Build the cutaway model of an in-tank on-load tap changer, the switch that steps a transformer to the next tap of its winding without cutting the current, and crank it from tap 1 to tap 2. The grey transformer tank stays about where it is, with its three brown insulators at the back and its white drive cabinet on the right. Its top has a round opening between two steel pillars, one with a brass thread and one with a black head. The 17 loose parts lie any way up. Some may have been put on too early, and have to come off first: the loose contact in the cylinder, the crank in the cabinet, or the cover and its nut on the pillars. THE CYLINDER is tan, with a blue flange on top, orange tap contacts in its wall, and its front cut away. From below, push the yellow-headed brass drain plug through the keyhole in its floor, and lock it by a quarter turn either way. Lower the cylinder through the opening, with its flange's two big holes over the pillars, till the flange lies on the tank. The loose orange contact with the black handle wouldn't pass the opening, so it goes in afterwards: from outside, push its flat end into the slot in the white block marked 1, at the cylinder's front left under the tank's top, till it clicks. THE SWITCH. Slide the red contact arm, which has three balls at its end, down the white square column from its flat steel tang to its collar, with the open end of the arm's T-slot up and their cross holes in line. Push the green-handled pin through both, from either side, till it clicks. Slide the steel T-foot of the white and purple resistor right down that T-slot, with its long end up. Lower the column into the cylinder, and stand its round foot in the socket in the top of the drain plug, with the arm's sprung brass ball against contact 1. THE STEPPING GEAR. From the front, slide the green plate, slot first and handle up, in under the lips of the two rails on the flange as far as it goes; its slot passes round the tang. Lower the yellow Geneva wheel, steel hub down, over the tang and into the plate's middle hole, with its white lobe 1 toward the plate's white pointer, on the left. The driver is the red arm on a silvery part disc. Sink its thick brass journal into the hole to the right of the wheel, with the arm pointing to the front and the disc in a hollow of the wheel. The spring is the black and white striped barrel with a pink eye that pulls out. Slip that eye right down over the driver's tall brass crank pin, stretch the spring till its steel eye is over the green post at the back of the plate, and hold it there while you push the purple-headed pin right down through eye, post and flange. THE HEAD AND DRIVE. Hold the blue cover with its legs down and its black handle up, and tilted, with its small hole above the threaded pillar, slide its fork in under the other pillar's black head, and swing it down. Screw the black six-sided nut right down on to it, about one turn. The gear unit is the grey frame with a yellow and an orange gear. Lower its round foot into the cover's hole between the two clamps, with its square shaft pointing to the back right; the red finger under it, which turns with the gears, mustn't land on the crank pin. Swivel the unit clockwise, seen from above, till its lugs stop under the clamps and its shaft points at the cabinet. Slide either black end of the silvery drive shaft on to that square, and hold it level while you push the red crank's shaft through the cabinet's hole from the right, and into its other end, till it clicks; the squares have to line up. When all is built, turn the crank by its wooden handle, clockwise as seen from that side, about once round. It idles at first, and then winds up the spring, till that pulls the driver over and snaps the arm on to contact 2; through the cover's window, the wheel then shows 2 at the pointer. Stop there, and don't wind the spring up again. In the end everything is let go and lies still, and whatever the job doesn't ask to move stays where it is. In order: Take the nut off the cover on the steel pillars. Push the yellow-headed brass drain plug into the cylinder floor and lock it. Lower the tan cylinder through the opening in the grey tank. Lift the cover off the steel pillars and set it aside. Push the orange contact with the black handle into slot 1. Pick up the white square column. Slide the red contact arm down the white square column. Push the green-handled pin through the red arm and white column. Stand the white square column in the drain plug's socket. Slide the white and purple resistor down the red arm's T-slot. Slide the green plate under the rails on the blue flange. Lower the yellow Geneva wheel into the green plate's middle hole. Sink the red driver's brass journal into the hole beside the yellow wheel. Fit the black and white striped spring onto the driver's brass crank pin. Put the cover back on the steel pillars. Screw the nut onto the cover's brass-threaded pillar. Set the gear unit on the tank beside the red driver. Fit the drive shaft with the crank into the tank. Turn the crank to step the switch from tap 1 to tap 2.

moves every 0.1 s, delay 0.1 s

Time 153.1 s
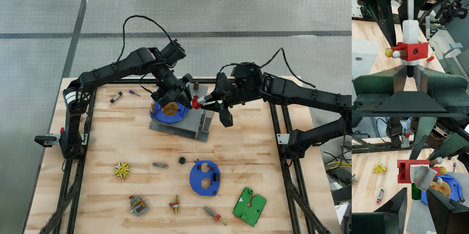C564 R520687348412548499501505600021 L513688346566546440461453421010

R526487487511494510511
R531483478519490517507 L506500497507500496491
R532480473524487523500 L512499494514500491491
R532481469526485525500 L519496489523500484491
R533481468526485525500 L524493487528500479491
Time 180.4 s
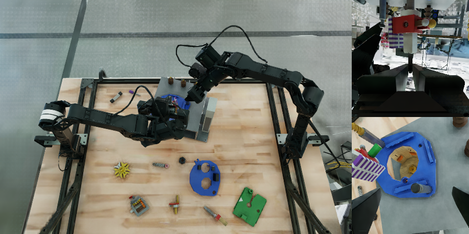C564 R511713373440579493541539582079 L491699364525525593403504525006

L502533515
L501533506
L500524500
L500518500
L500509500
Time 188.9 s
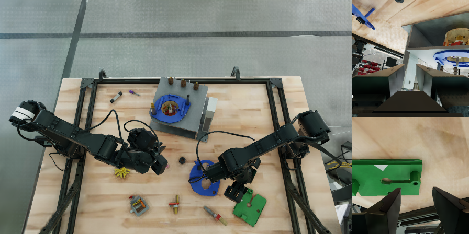C564 R570745287541587472555501584034 L487714320567560545435518573016

R509514494501499499500
R506511495
R505509497
R504508498
R502505498
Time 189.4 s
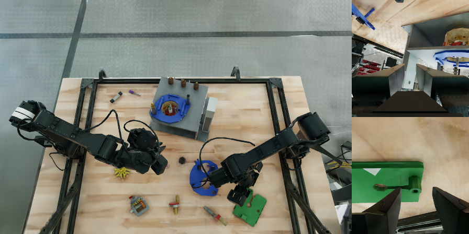C564 R573750285542587473554500584034 L487714320567560545435518573016

R502504498
R503504498
R502505498
R502505498
R502504499
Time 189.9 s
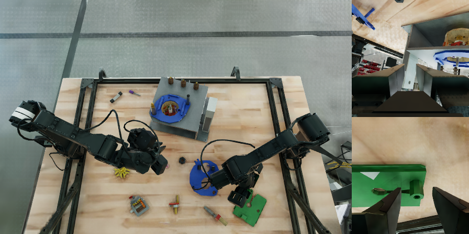C564 R574753284542587473554500584034 L487714320567560545434518573016

R501502499
R502502499
R501502499
hold
R500500500500500500466
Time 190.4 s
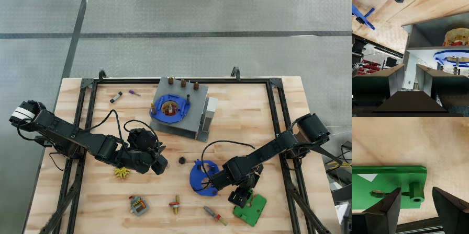C564 R574754284542587473554500584034 L487714320567560545434518573016

R500500500500500500466
R501500500500500500479
R501500499500500500486
R500500499500500500486
R500500500500500500486
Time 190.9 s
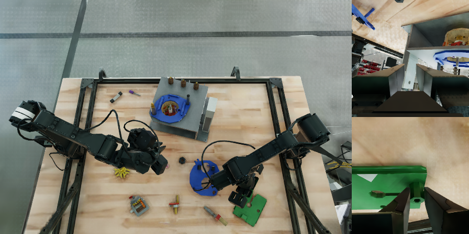C564 R574754284542587473554500584015 L487714320567560545434518573016

hold
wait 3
R500495500 L505499490499503501520
R500489500 L510498480499505502520
R498477499499501500490 L517497466499508503512
R496468499498502500490 L522496456499510504500
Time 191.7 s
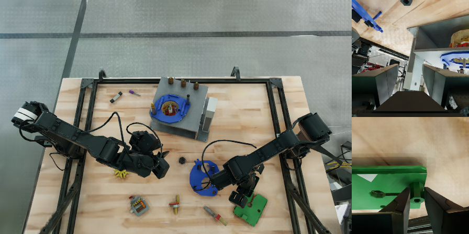C564 R574751284542587473554500584015 L489714315567561541438518576034

R475463502492511502490 L524496451498511505500
R456462504486519503490 L524495451498511505500
R445466510485523504490 L524495451498511505500
R443470512487522505490 L525496451498512505500
R442476519489522505490 L520496461499510504500
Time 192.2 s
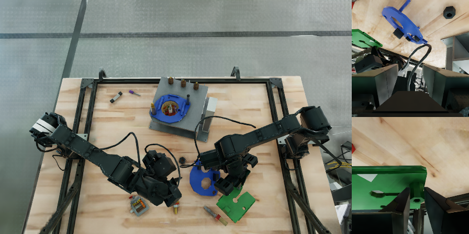C564 R556734286527582450573516566015 L502712291568568526451516586035

R441479522490522505490 L514497471499507503500
R454485521492517503490 L507499486500503502500
R467489517494512502490 L503500496
R484495509497505502490
R495498503
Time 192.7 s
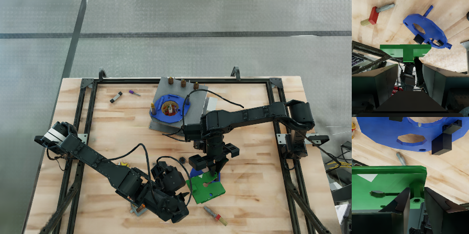C564 R533726295506575434588527539015 L507711281567571520458515589035

hold
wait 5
L505507501
L509511503499500499500
L509512504
L508510503
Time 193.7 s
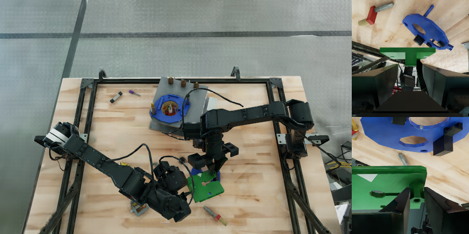C564 R533726295505575434588528538015 L509714282568571520458516589035

L506507502
L505507502
L503504501
L503503501
L503503500
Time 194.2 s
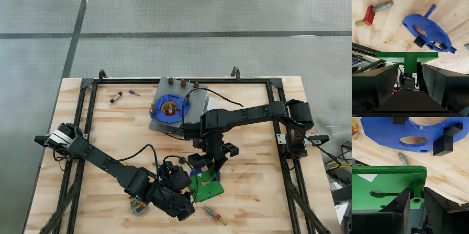C564 R533726295505575434588528538015 L512717282568571520458516589035

L504503501
L504503501
L502503502
L501502501
L501503500
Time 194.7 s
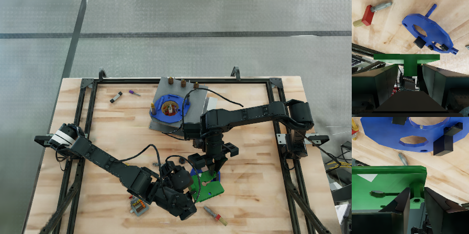C564 R533726295505575434588528538015 L513718283568571520458516589035

hold
hold
L500500500500500500465
L500500500500500500465
L500500501500500500478
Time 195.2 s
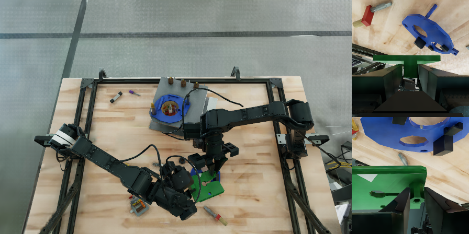C564 R533726295505575434588528538015 L513719283568571520458516589020

L500501500500500500483
L500500500500500500483
L500500500500500500483
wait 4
R499500500500500500514
R500500499500500500510
R500500500500500500508
hold
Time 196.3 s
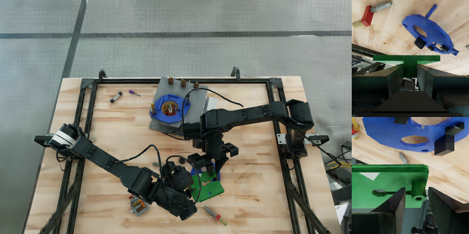C564 R533726295505575434588528538025 L513719283568571520458516589018

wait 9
R499496504
R499491508
R498477513500498505540
R497465516501495510540
R492451519502490521540 L495494511500493499490
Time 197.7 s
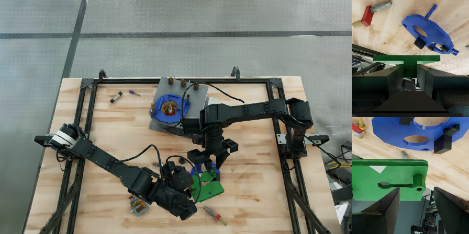C564 R532720298503575433586531539047 L513719283568571520458516589018

R489444520503486529522 L490488522500487499490
R483450533507486533511 L483477537501478496490
R480460546510489532500 L479469547502473494490
R479470556514492529500 L473470553504471492490
R481476559515493527500 L470473554505471492490
